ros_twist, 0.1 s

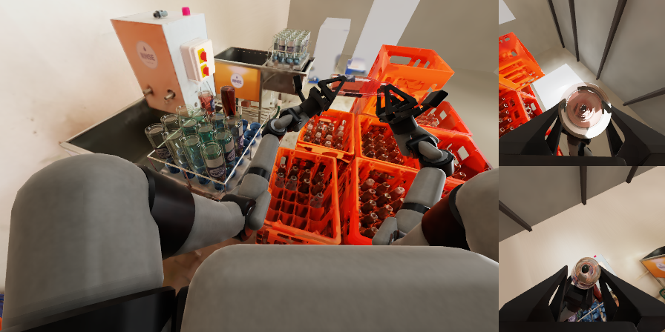R 574 -330 645, 57 53 63, 82 -27 -51, 48. L 615 -212 641, 37 -78 50, -60 21 77, 57. Base. Camera 62 63 871, 67 0 -74, 1 -100 1

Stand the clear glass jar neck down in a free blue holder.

right_twist: {linear: {x: -0.022, y: -0.050, z: 0.009}, angular: {x: 0.03, y: -0.03, z: 0.01}}
right_gripper: {position: 0.049}
left_twist: {linear: {x: -0.012, y: -0.016, z: -0.006}, angular: {x: 0.03, y: 0.00, z: -0.04}}
left_gripper: {position: 0.016}
cmd_vel: {linear: {x: 0.000, y: 0.000}, angular: {z: 0.01}}
